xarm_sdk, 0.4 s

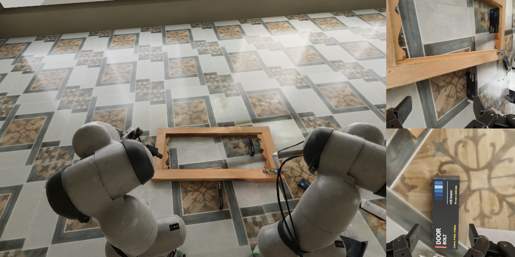R 329 -545 63, 0 3 -100, 74 -67 -2, 74. L 386 296 200, 0 -71 -71, 0 -71 71, 89. Camera -127 70 1091, 63 4 -77, 4 -100 -2
right.set_servo_cartesian([329.3, -545.3, 62.5, -179.0, -1.3, 47.7])
right.set_gripper_position(701)
left.set_servo_cartesian([385.8, 295.8, 200.2, 134.8, 0.0, -0.2])
left.set_gripper_position(848)

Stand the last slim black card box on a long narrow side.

right.set_servo_cartesian([324.6, -548.4, 19.6, -180.0, 0.0, 47.8])
right.set_gripper_position(704)
left.set_servo_cartesian([385.9, 295.8, 200.2, 134.8, 0.0, -0.2])
left.set_gripper_position(850)
